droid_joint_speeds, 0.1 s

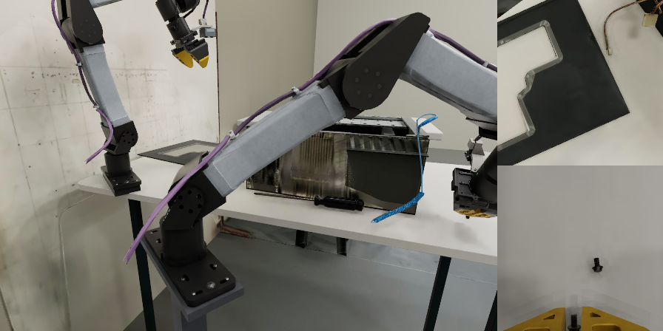R joints -30 146 122 -49 -35 -55, 522 -420 34, 49 38 -79, 52 -85 -8, 4. L joints 12 77 99 -84 6 12, 272 272 326, 47 0 -88, -2 -100 -1, 93. Camera -134 -599 289, 54 78 -30, 82 -57 0

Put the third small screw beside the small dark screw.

[0.04, 0.05, 0.07, -0.04, 0.07, -0.03, 1.00, 0.00, 0.00, 0.00, 0.00, 0.00, 0.00, 0.00]
